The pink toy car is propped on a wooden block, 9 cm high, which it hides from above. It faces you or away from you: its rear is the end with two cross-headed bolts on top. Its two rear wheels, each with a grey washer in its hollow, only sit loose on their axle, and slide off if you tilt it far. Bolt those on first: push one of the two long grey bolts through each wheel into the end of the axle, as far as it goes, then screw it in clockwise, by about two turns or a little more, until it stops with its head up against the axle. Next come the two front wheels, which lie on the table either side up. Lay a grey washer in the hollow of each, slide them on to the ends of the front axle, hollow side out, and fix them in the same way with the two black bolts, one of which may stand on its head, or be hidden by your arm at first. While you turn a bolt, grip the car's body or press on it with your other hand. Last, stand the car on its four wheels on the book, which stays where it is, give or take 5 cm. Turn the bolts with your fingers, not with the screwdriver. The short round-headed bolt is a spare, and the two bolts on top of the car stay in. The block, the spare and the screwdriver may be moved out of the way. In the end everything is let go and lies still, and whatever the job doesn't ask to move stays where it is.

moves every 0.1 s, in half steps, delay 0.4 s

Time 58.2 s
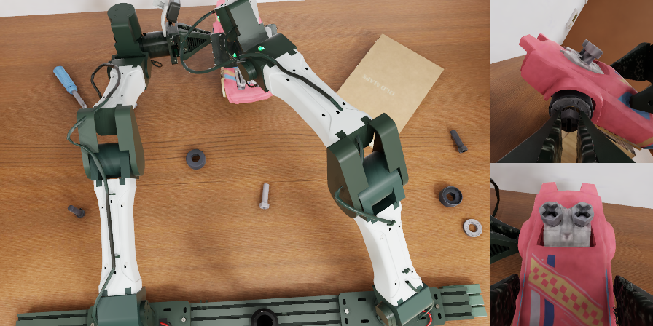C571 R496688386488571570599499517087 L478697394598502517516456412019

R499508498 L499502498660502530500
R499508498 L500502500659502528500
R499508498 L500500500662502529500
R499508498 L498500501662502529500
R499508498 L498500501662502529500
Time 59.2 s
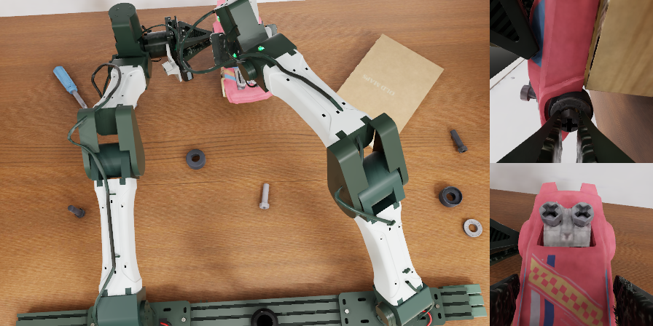C571 R497688386488571570599500517087 L479697394599502517498600496018

R499508498 L481500504
R499508498 L474498503497496499500
R499508498 L471500503495494499500
R499508498 L476500502496496500500
R499508498 L478500501450496490500
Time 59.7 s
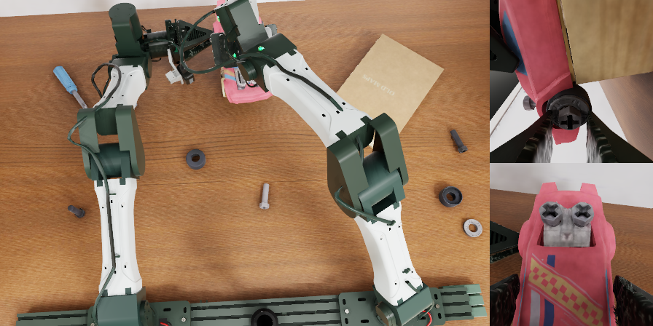C571 R497688386488571570599500517087 L479697395598503518494598519033

R499508498 L482496501408496481500
R499508498 L485496502369496474500
R499508498 L486502499349496470500
R499508498 L486500499340494467500
R499508498 L486500499336494468500
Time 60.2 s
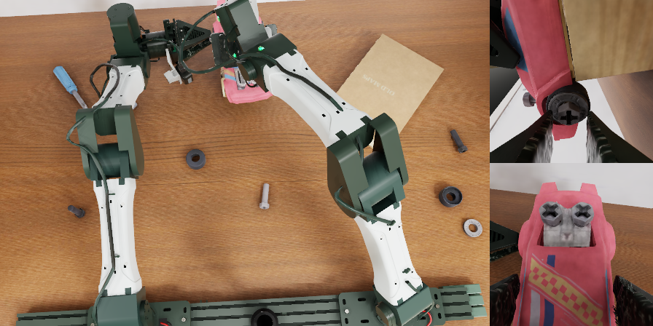C571 R497688386488571570599500517087 L478697395598503519496600508033

R499508498 L486504499330496466500
R499508498 L486500499333496467500
R499508498 L486498499333494467500
R499508498 L484498500333494467500
R499508498 L485496502335494466500
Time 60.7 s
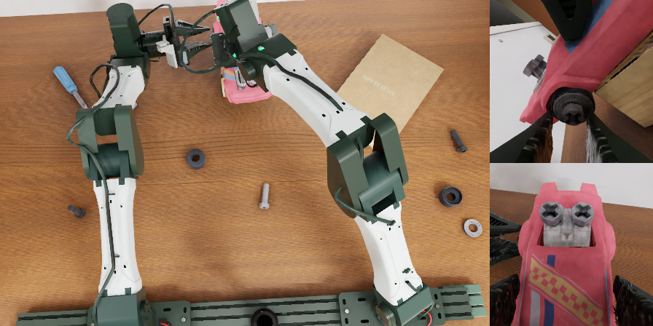C571 R497688386488571570599500517087 L478697395598502519511574434033

R499508498 L485494502335494466500
R499508498 L484496500332494465500
R499508498 L486500499332496465500
R499508498 L486500499332496465500
R499508498 L486504499330496466500
